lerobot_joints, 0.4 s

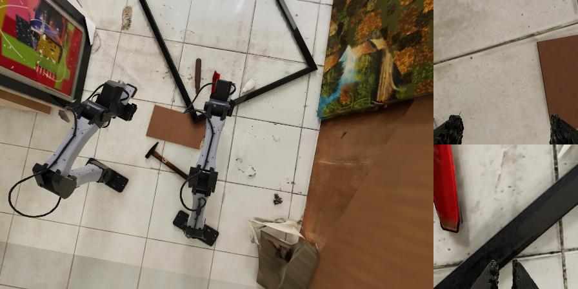R joints 18 138 132 -66 3 5, 516 -69 90, 30 5 -95, 21 -98 2, 12. L joints 3 80 69 -59 0 -1, 308 249 154, 33 2 -94, 6 -100 0, 58. Camera 259 -185 1302, 8 4 -100, 50 -87 0
{"right_j1.pos": 17.9, "right_j2.pos": 138.4, "right_j3.pos": 131.7, "right_j4.pos": -65.7, "right_j5.pos": 3.0, "right_j6.pos": 4.7, "right_grip.pos": 13, "left_j1.pos": 3.4, "left_j2.pos": 80.3, "left_j3.pos": 69.0, "left_j4.pos": -59.2, "left_j5.pos": 0.0, "left_j6.pos": -0.6, "left_grip.pos": 62}

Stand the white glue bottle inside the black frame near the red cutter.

{"right_j1.pos": 20.6, "right_j2.pos": 135.7, "right_j3.pos": 112.7, "right_j4.pos": -27.2, "right_j5.pos": 25.5, "right_j6.pos": 11.5, "right_grip.pos": 36, "left_j1.pos": 3.4, "left_j2.pos": 80.3, "left_j3.pos": 69.0, "left_j4.pos": -59.2, "left_j5.pos": 0.0, "left_j6.pos": -0.6, "left_grip.pos": 62}
